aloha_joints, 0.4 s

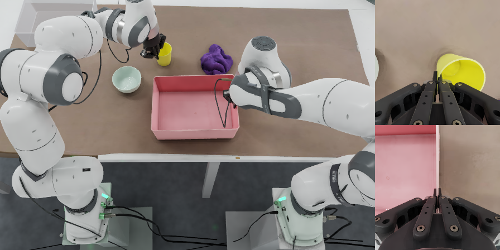R joints 17 -22 17 -151 14 131 25, 326 -155 93, 0 9 -100, 2 -100 -9, 3. L joints 5 16 -32 -115 6 136 -75, 576 159 65, 9 -11 -99, 73 -66 14, 4. Camera -276 30 1121, 45 0 -89, 1 -100 1
[0.083, 0.285, -0.557, -2.006, 0.107, 2.375, -1.308, 0.04, 0.302, -0.375, 0.297, -2.628, 0.246, 2.293, 0.428, 0.04]

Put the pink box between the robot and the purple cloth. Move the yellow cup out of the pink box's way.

[0.064, 0.289, -0.537, -2.018, 0.154, 2.397, -1.356, 0.00, 0.317, -0.361, 0.291, -2.671, 0.291, 2.356, 0.406, 0.00]
